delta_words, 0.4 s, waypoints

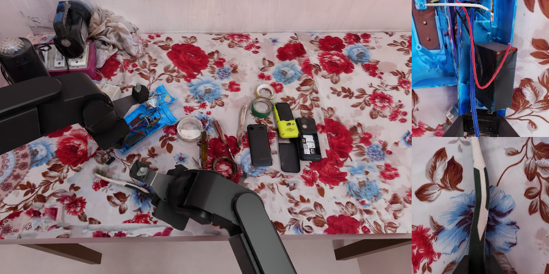R -92 569 175, -57 79 23, 37 0 93, 14. L -190 553 297, 6 100 5, 65 0 -76, 25. Camera 592, 0 87 48, 100 -1 0

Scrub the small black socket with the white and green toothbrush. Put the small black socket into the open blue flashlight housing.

R left 2 down 4 near 3 tipaway 0 close 14 L down 9 tipaway 0 close 25
